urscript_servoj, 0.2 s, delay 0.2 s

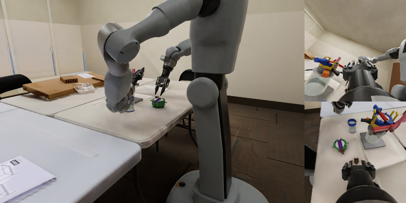R joints -16 26 -53 110 33 -33 -32, 361 -136 43, 12 49 -86, 97 -23 0, 45. L joints 26 -36 66 -81 -105 -36 71, 377 42 223, 16 -91 38, -90 2 43, 32. Camera -246 975 371, 49 -82 -29, -86 -51 0
servoj([-0.2866, 0.4601, -0.9278, 1.9260, 0.5689, -0.5779, -0.5514]) # right
rq_move(143) # right
servoj([0.4459, -0.6297, 1.1450, -1.4189, -1.8408, -0.6243, 1.2464]) # left
rq_move(174) # left

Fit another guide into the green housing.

servoj([-0.2407, 0.4944, -1.0169, 1.8960, 0.5990, -0.5548, -0.4983]) # right
rq_move(141) # right
